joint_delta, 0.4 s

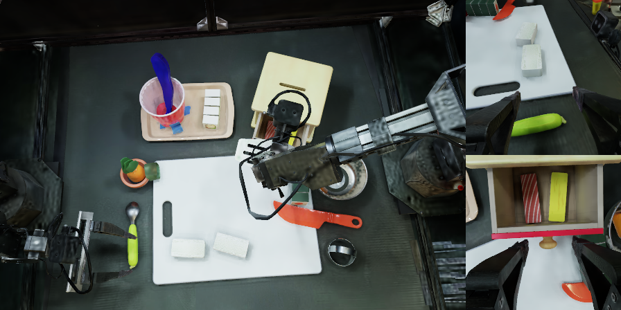R joints 6 11 17 -25 76 127, 44 -120 89, 42 -17 -89, -35 -94 1, 48. L joints -61 2 76 -59 -63 11, -138 200 68, -12 -93 -36, -99 13 1, 60. Camera -206 -20 882, 31 -1 -95, -7 -100 -1

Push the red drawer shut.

R496536537391510549501 L500500500500500500501
